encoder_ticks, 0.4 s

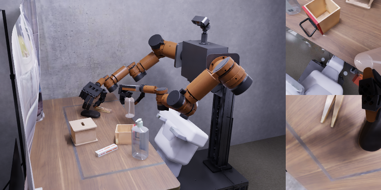R joints 137 -64 41 30 -6 36 -150, 680 -347 67, 17 -16 -97, -94 -33 -11, 54, tips -93 -71 151, -107 -129 153, -83 -148 151, -38 -91 42, -19 -109 35. L joints -136 -98 -30 60 -131 24 -73, 427 -117 158, 3 -1 -100, 95 -32 4, 57, tips -90 70 152, -118 143 150, -84 150 150, -37 91 42, -18 109 36. Camera 987 1677 902, -32 -88 -34, -94 34 0
3611,1315,2516,2384,1976,2458,340,54,-93,-71,151,-107,-129,153,-83,-148,151,-38,-91,42,-19,-109,35,502,938,1701,2729,562,2324,1218,57,-90,70,152,-118,143,150,-84,150,150,-37,91,42,-18,109,36

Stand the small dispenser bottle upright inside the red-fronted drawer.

3612,1318,2515,2391,1974,2454,345,93,-93,-67,154,-126,-152,154,-102,-172,152,-38,-91,42,-19,-109,36,501,954,1708,2750,541,2331,1229,56,-89,70,152,-118,142,150,-85,151,150,-37,91,42,-18,109,35
